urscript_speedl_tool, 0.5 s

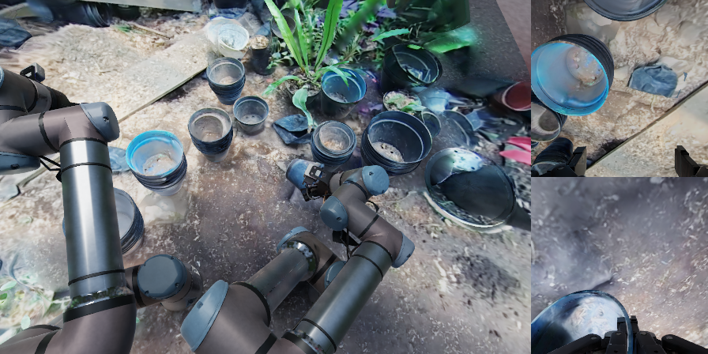R 152 923 431, -45 84 30, -78 -21 -59, 6. L -469 645 515, 3 88 47, -100 2 3, 87. Camera 1088, 2 89 46, 100 -2 0

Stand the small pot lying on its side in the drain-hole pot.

speedl(in_tool([-0.012, 0.002, -0.019, 0.01, 0.00, -0.30]), a=5) # right
rq_move(255) # right
speedl(in_tool([0.000, 0.000, 0.000, 0.00, 0.00, 0.00]), a=5) # left
rq_move(1) # left
